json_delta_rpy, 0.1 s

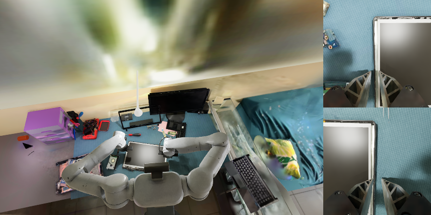R 254 -81 41, 0 0 -100, -19 -98 0, 13. L 318 245 40, 0 -1 -100, -20 -98 1, 13. Camera -103 -9 1352, 52 -4 -85, -7 -100 0

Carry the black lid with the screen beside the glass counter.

{"right": {"position": {"x": -0.5, "y": 1.0, "z": -0.6}, "grip": 0.14}, "left": {"position": {"x": 0.7, "y": 0.8, "z": -1.2}, "grip": 0.15}}
